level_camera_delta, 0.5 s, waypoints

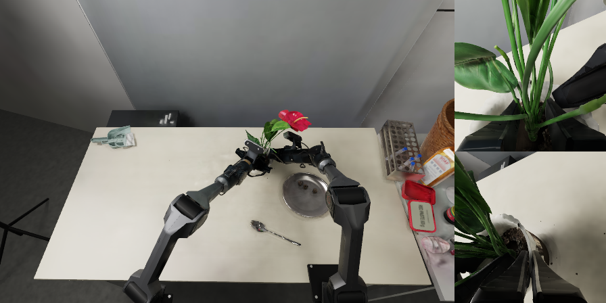R 174 918 602, -63 65 43, 75 65 11, 4. L 127 912 607, 51 48 71, 81 2 -59, 28. Camera 1001, -1 83 56, 100 2 0

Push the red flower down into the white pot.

R504496502499500505518 L502502500498499499472
